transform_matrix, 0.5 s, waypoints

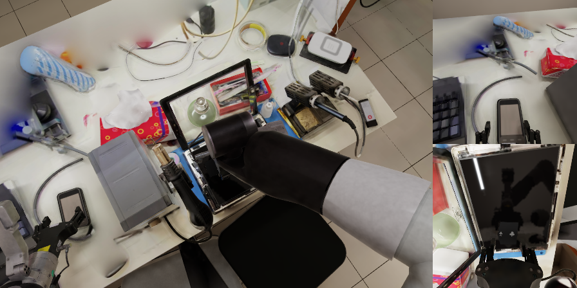R 434 -266 54, -1 3 -100, -100 -4 0, 52. L 426 135 54, 63 -2 -77, -1 -100 1, 69. Camera 325 -200 756, 22 -11 -97, -32 -95 3
right matrix: 0.036 -0.999 -0.005 0.434 -0.999 -0.037 0.033 -0.266 -0.033 0.004 -0.999 0.054; gripper: 0.052
left matrix: 0.773 -0.014 0.634 0.426 -0.001 -1.000 -0.020 0.135 0.634 0.015 -0.773 0.054; gripper: 0.069

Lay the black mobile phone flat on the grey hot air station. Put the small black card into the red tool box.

right matrix: 0.096 -0.995 0.002 0.434 -0.995 -0.096 0.021 -0.260 -0.021 -0.004 -1.000 0.023; gripper: 0.051
left matrix: 0.766 0.051 0.640 0.436 0.041 -0.999 0.031 0.125 0.641 0.003 -0.768 0.022
